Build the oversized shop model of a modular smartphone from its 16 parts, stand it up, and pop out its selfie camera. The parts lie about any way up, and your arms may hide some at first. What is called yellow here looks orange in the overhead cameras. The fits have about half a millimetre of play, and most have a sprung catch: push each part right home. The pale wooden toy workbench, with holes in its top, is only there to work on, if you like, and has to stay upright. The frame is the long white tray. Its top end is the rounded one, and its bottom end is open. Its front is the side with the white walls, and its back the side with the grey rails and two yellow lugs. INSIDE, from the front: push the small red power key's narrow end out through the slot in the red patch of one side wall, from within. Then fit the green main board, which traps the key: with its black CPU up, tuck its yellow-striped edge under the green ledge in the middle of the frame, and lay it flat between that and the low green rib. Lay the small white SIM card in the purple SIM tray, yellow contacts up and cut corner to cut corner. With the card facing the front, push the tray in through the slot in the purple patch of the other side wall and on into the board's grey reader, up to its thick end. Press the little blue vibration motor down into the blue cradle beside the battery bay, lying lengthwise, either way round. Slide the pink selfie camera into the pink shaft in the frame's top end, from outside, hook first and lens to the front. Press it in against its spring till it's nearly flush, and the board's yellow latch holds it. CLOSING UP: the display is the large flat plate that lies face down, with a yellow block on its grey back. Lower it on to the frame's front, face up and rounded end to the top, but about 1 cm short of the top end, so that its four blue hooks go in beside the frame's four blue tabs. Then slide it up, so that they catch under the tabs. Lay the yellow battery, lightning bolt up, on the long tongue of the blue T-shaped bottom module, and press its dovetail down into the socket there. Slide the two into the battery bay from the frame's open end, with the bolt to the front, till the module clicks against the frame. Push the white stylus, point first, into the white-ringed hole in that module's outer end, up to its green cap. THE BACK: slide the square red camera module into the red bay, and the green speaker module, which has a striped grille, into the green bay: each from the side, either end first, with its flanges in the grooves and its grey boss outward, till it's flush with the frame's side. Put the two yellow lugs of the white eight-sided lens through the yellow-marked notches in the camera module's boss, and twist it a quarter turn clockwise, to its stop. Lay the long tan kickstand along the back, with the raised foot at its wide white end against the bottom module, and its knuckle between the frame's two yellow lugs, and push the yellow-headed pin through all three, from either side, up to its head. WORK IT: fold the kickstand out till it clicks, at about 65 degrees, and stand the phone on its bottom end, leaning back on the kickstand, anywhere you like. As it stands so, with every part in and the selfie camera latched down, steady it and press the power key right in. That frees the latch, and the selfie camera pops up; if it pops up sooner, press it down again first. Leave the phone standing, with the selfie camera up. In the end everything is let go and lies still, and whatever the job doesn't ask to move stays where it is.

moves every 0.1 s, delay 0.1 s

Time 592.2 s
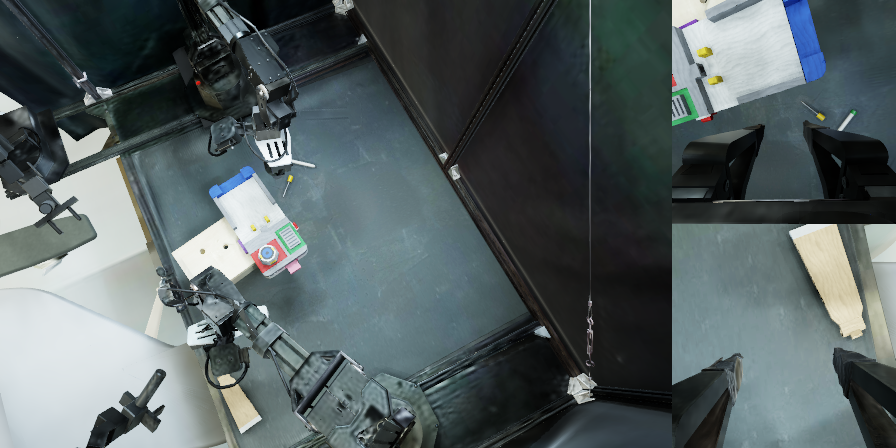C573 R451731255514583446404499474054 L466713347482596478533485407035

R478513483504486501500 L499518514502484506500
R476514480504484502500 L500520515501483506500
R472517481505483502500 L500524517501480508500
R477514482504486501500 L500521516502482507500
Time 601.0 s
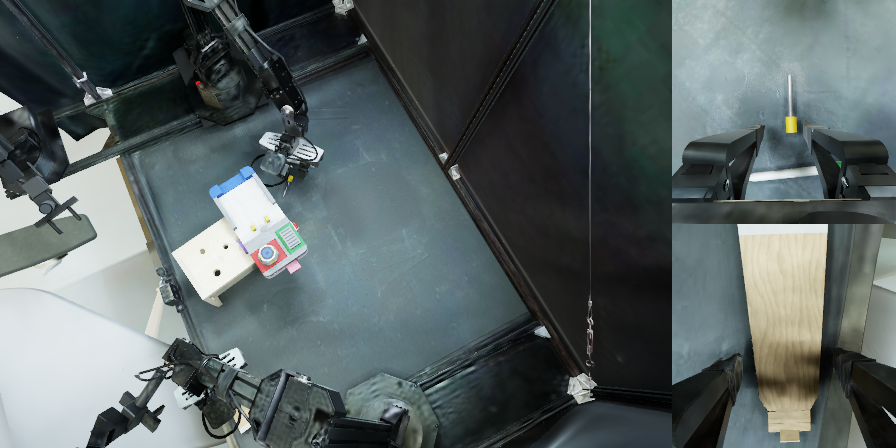C573 R441759236526589462417500444054 L473757362491592463594496465035

L490508506503497504500
R500500501500500500460 L489508506503497504491
R500500500500500500460 L488508506502497505491
R501501501500500500461 L486511507502497505495
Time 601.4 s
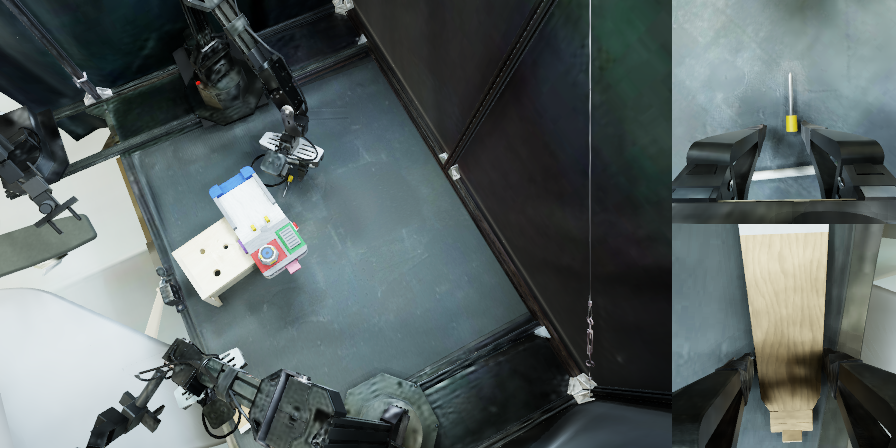C573 R441759236526589462417500444040 L473757362491593463594496465030

R500500501500500500462 L485512508503497505500
R500500501500500500462 L486511508503497505500
R500500501500500500462 L486511507503497505500
L487510507503497505500
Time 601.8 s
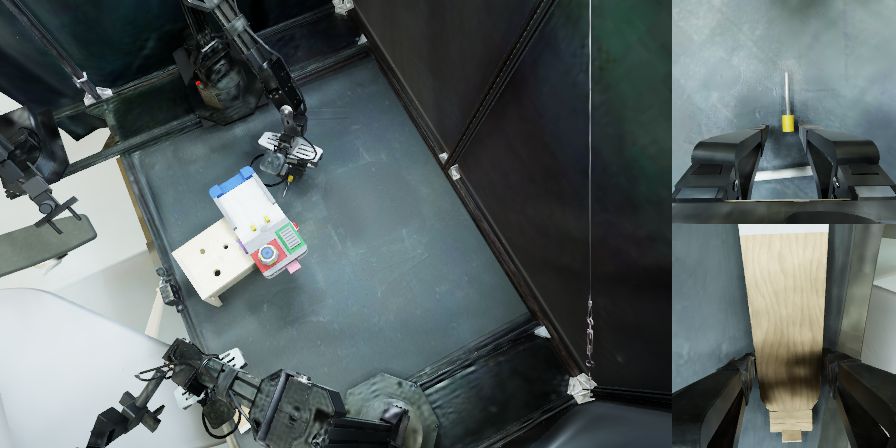C573 R441759236526589462417500444039 L472758362491593463594496466027

L488509507503497505500
L488508506502497504500
L488509506502497505500
L488509506503497505500
